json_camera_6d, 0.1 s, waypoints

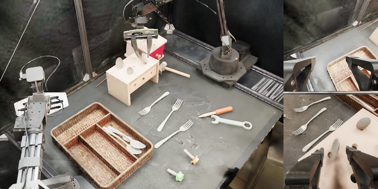R 7 -168 1264, 12 95 -28, -99 9 -9, 33. L -320 36 970, -23 -3 97, 95 -22 22, 60. Camera 917, 0 -72 -69
{"right": {"position": [0.007, -0.168, 1.264], "rotation": [0.064, -0.287, -0.956, -0.991, 0.093, -0.094], "gripper": 0.033}, "left": {"position": [-0.320, 0.036, 0.970], "rotation": [-0.204, -0.976, -0.075, 0.952, -0.216, 0.215], "gripper": 0.060}}

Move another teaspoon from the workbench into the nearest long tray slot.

{"right": {"position": [0.009, -0.155, 1.264], "rotation": [0.075, -0.278, -0.957, -0.989, 0.102, -0.107], "gripper": 0.034}, "left": {"position": [-0.320, 0.037, 0.970], "rotation": [-0.198, -0.978, -0.071, 0.956, -0.208, 0.206], "gripper": 0.060}}
